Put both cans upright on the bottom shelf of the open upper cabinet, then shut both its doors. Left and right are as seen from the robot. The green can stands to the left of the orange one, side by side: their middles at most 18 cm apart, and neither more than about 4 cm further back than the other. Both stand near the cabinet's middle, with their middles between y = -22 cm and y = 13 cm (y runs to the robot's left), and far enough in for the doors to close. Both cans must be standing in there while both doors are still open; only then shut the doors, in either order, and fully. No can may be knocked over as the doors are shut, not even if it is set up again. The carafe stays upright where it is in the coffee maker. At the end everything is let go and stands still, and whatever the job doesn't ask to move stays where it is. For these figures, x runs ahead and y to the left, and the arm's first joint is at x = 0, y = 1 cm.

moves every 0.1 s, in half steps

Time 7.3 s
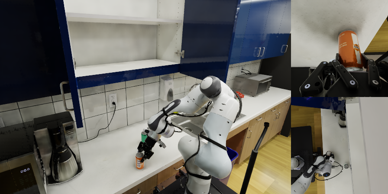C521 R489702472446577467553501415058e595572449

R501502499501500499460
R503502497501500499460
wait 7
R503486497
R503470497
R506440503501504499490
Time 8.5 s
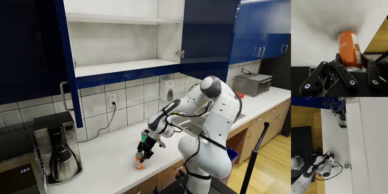C521 R489701471445577467552501415058e596571447

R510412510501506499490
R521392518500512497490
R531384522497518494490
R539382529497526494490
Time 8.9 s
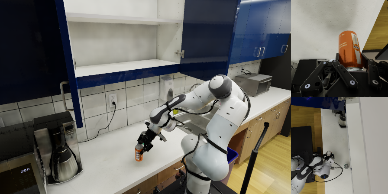C521 R489685475441576473545503411058e602567436

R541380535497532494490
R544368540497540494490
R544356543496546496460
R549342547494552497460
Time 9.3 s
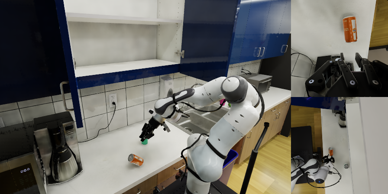C521 R493665484438577487523503403032e608564419

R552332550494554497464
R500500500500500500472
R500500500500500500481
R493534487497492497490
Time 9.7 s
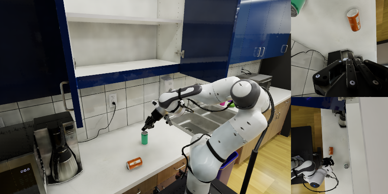C521 R495654488434575495510502401001e612564409

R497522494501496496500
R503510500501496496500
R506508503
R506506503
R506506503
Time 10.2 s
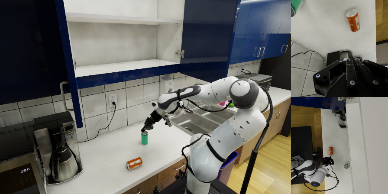C521 R495655487435576495511502401000e611564410

R501514499503494489540
R497520494504494482540
R487532487507490467540
R480544480508486455540
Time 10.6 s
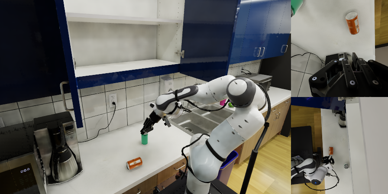C521 R494658486440580494514504401024e606562411

R474556478509486442540
R473564476509486433540
R471570478510486429540
R471572481512486428540
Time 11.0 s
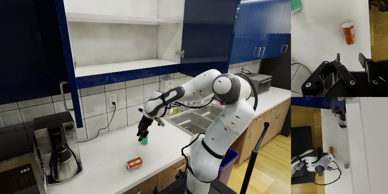C521 R488666480464593495525504403057e589555411

R470572482515488428534
R469572483516488429526
R466574481520486430518
R464574482522486432509
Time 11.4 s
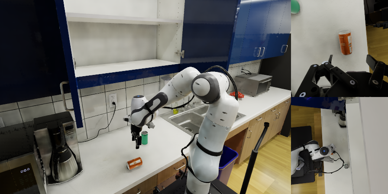C521 R483677474496600501535503407087e567552413

R460578481525484435500
R456580479526484436500
R456578482525486443500
R457572484525486449500
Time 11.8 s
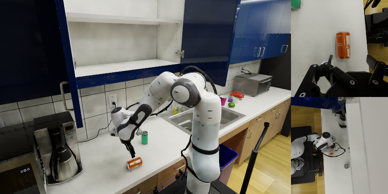C521 R476690468522597513547501412088e545554413

R467556493522490460500
R475540500518494467500
R486518509512500479500
R495500514510502487500
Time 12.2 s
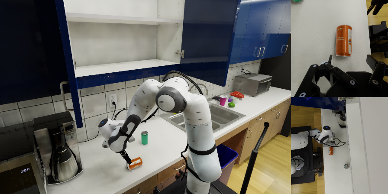C521 R472698465534592521552500415088e530560411

R502490516508504491500
R507484513507506493500
R510484510506506494500
R509486508506506494500
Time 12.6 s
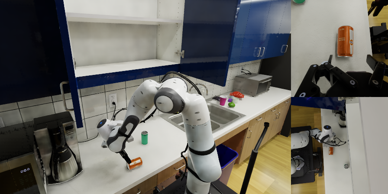C521 R471698467536591522552500415088e529560411

R507488507506504497500
R504492504
R503496500
R503498497
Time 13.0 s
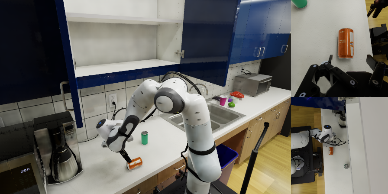C521 R472697468537590523551501414088e529560411

R503498497
hold
hold
hold
hold
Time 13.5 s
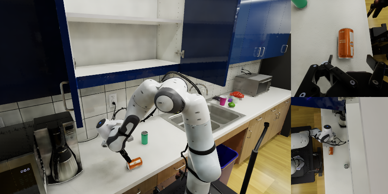C521 R472696468537590523550501414088e529560411

hold
hold
hold
hold
hold
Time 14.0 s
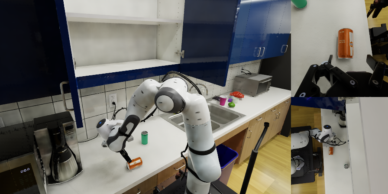C521 R472696467537590523550501414088e529560411

hold
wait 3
R504518507499502501500
R511534511
R521564518497502503500
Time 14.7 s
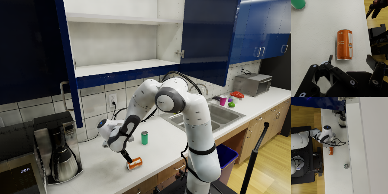C521 R474697467538590523550501413088e530560412

R527590524497502506500
R527598527
R523594525
R514576522
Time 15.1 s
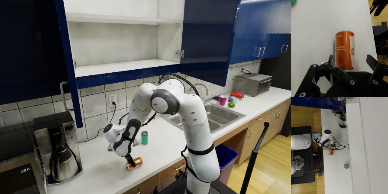C521 R479709470537591521548500413088e525563414

R507560518
R497540514
R494526511
R492518511
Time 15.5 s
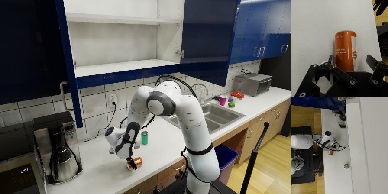C521 R481713471537591521549500413088e522565415

R490514510
R492514511501498501460
R492514511500498500460
R493512510500500500460
